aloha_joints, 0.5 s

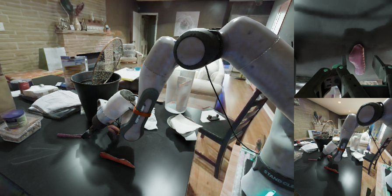R joints 9 55 -2 -100 -33 200 20, 745 198 27, 61 26 -74, -41 91 -2, 48. Camera 159 505 522, 52 -74 -41, -80 -59 6
[0.157, 0.963, -0.027, -1.749, -0.580, 3.489, 0.354, 0.53]

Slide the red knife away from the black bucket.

[0.155, 1.016, -0.025, -1.695, -0.567, 3.484, 0.364, 0.54]
